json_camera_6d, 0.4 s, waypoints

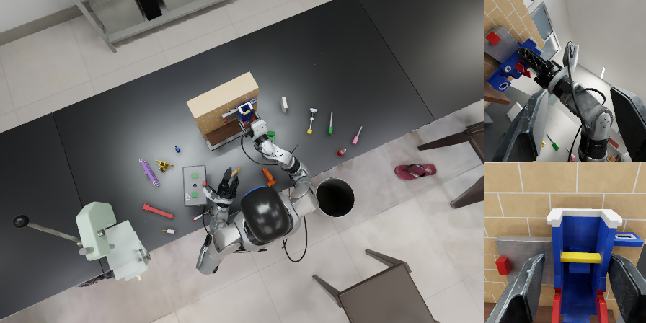R 10 -178 1046, -52 -84 17, 86 -51 11, 51. L -33 44 1013, 31 -88 -35, 46 46 -76, 52. Camera 1189, -1 -22 -98
{"right": {"position": [0.010, -0.178, 1.046], "rotation": [0.004, -0.198, -0.980, 0.855, -0.507, 0.106], "gripper": 0.051}, "left": {"position": [-0.033, 0.044, 1.013], "rotation": [-0.832, -0.077, -0.549, 0.458, 0.464, -0.758], "gripper": 0.052}}

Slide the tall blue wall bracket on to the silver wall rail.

{"right": {"position": [0.002, -0.173, 1.046], "rotation": [-0.004, -0.195, -0.981, 0.855, -0.510, 0.098], "gripper": 0.051}, "left": {"position": [-0.033, 0.044, 1.013], "rotation": [-0.831, -0.075, -0.551, 0.459, 0.465, -0.757], "gripper": 0.052}}
